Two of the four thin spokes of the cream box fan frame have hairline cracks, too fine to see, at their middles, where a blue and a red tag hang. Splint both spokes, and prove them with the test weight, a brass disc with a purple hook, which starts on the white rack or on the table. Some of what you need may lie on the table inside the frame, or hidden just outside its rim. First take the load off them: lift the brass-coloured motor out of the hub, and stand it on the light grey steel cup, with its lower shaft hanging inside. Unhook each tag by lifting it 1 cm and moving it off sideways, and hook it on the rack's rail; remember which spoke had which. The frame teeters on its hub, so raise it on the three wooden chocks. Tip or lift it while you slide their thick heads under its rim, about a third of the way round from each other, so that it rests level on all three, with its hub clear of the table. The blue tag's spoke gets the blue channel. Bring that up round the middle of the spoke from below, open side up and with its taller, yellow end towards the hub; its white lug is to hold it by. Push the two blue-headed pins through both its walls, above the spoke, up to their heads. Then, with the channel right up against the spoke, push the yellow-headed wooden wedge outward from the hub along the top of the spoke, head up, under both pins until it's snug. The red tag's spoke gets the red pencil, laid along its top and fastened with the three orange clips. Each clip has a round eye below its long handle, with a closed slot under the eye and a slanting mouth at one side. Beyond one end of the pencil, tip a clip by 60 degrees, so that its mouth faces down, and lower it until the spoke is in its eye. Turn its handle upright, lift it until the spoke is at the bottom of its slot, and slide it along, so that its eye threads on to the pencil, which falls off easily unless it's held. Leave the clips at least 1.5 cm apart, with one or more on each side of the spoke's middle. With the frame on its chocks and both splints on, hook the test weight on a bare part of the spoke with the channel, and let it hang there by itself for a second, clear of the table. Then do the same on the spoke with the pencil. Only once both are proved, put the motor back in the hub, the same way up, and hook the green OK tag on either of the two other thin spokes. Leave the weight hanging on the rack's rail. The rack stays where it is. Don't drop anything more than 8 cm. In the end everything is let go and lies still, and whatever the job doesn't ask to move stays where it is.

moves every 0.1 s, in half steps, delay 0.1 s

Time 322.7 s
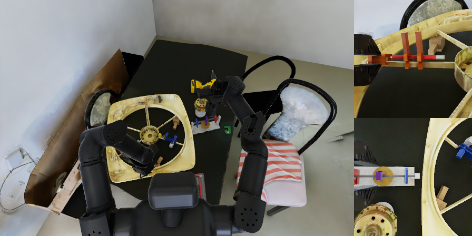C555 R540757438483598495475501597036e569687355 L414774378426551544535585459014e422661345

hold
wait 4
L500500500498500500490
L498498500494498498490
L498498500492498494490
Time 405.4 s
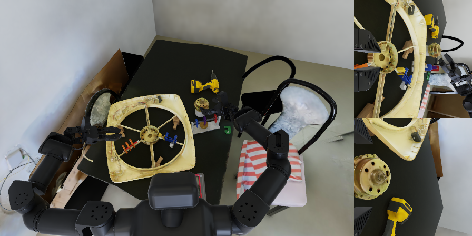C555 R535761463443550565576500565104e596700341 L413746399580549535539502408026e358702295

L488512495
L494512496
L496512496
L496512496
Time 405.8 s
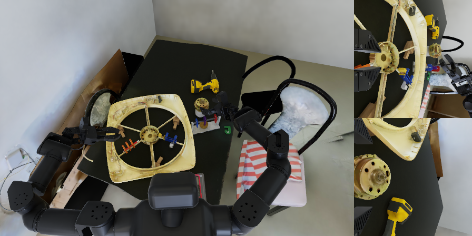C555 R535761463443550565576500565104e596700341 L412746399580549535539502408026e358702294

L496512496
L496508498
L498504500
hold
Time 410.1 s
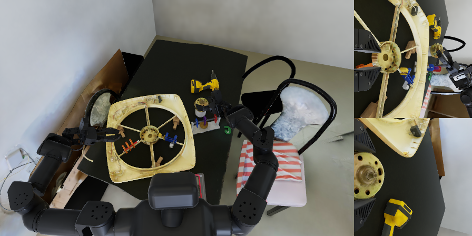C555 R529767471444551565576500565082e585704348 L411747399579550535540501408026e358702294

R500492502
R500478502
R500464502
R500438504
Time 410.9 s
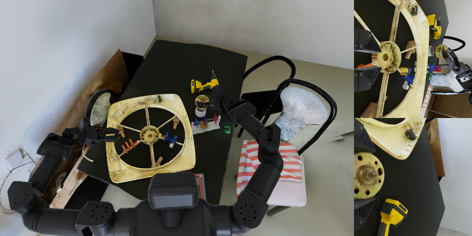C555 R529754469444554563576501565082e588696347 L411747399579550535540501408026e358702294

R447428482506488504490
R437442473506484502490
R435452471506484502490
R437458471506484504490
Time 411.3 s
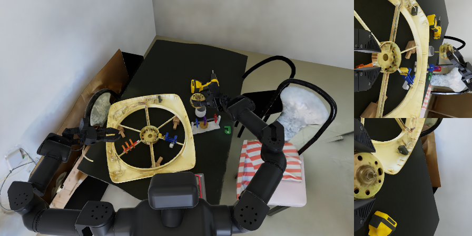C555 R518747463438553558569501573082e590692346 L411747399579550535540501408026e358702294

R435466467504484504490
R459468484504490502490
R457468484504490502490
R445470478506486502490
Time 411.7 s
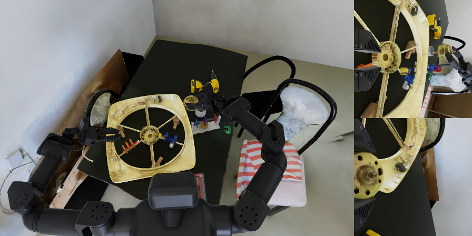C555 R510746457434553553563501578082e589691346 L411747399579550535540501408026e358702294

R427472467504482504490
R451472480504490504490
R455470482506490504490
R445470478506486504490
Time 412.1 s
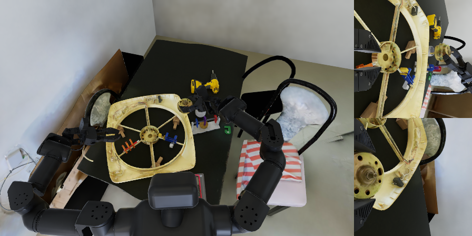C555 R500746451429553546556502583082e588691347 L411747399579550535540501408026e358702294

R429470469504482504490
R449472480504488504490
R453472482504490504490
R447472478506488504490
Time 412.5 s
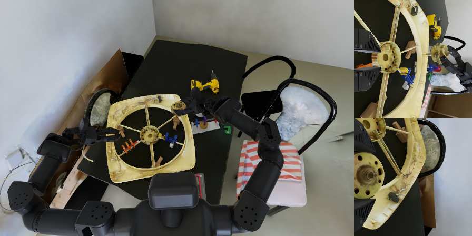C555 R490745445425553540548502588082e585691349 L411747399579550535540501408026e358702294

R427472465506482504490
R449472478504488504490
R453474482504490504490
R445474478504488504490e482506509
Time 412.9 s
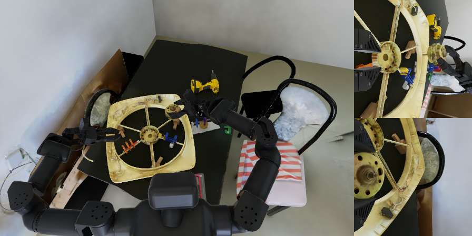C555 R481745440422553534541502591082e583691350 L411747399579550535540501408026e358702294

R427474467504482504490e475508513
R451476478502488504490
R455480480502490504490
R447480476504488504490
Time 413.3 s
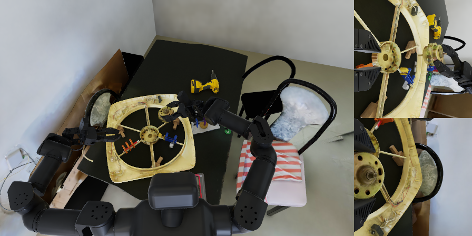C555 R471745434419553526532502595082e579692352 L411747399579550535540501408026e358702294

R428480463504482504490
R449478478504488504490
R455482482504490504490
R447486478504488504490
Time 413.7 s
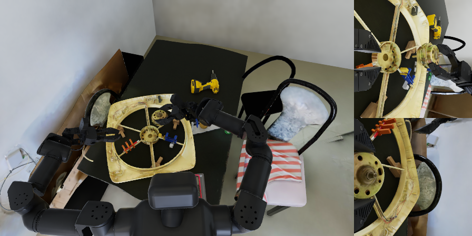C555 R461745428417552519524502597082e574693354 L411747399579550535540501408026e358702294

R428488463502482504490
R430502463502482504490
R443512473502486504490
R455518478502490504490
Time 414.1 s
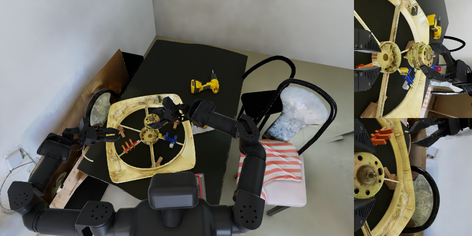C555 R449749420415552509512502599082e567695356 L411747399579550535540501408026e358702294

R469506487502494504490
R480504493
R486508501502498504490
R488512499
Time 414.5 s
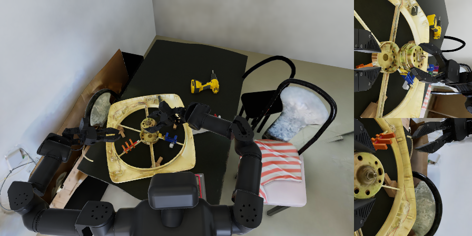C555 R445754418415552507509502600082e564698356 L411747399579550535540501408026e358702294

R490504500502496504490
R490498502
R492496504
R494498502
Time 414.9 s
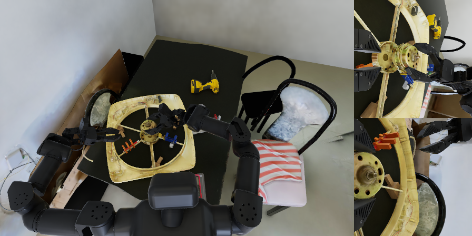C555 R444757417414551505508502600082e562700356 L411747399579550535540501408026e358702294

R494498504
R494498504
R494496502
R492488502
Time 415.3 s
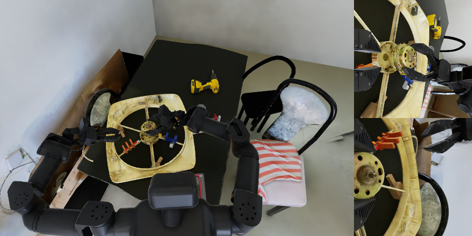C555 R444761417414552505508503600082e562701356 L411747399579550535540501408026e358702294

R492484504
R494480506
R494480506
R494480504
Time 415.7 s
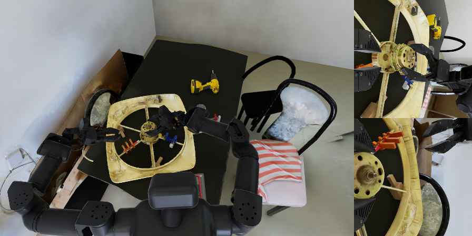C555 R444761417415552505508503600082e562702356 L411747399579550535540501408026e358702294

R492480502
R492480504
R492480504
R492480502
R494480504
R494480504
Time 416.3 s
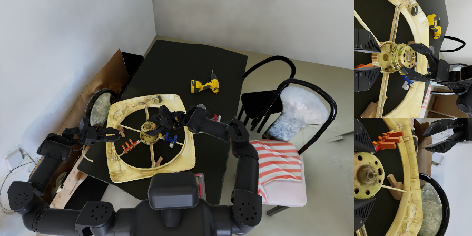C555 R444761417415552505508503600082e562702356 L411747399579550535540501408026e358702294

R494480504
R494480504
R494480504
R494480504
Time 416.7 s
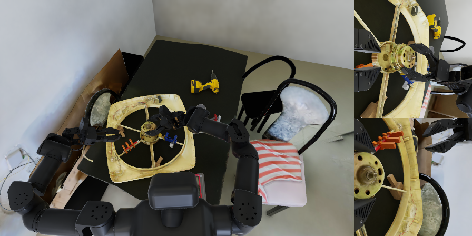C555 R444761417414551505508503600082e562702356 L411747399579550535540501408026e358702294

R496484504
R496488502
R498492502
R498494502
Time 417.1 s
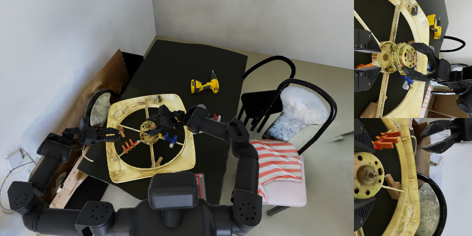C555 R444760417414550506508502600082e562702356 L411747399579550535540501408026e358702294

R498494502
R498494500
R498494502
R498494502
R498494502
R498494502
R498496502
R498500502502500500490
R496508500504500500490
R494514500
R496516498502500500490
R498518496
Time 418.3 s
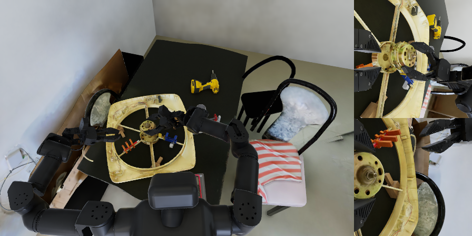C555 R442760418413550507507500600082e561703356 L411747399579550535540501408026e358702294

R500518498502500500490
R500516498
R502518500
R500518500
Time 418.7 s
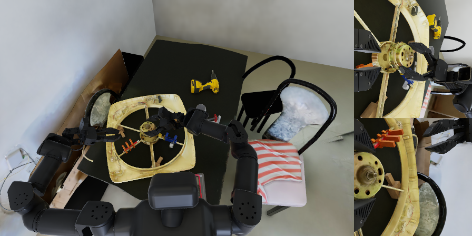C555 R442762418413549507507499600082e561704356 L411747399579550535540501408026e358702294

R500518498
R500518496
R500518498
R500518498
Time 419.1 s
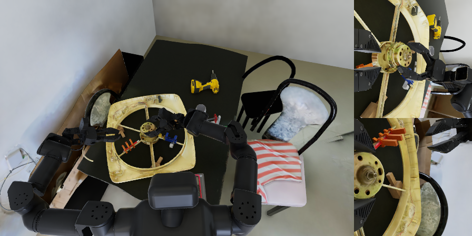C555 R442764418413549507508498600082e560705356 L411747399579550535540501408026e358702294

R500518496
R500518496
R500516496
R500516496
